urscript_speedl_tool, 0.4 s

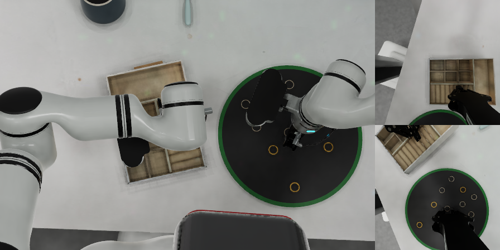R 209 1053 197, 1 100 0, 43 -1 90, 18. L -36 1027 212, -3 99 14, -22 -14 96, 1. Camera 1067, 0 98 20, 100 0 0

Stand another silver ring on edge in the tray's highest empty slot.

speedl(in_tool([0.000, -0.002, -0.013, 0.02, 0.06, -0.02]), a=5) # right
rq_move(198) # right
speedl(in_tool([0.000, 0.001, -0.004, -0.01, 0.00, -0.01]), a=5) # left
rq_move(194) # left
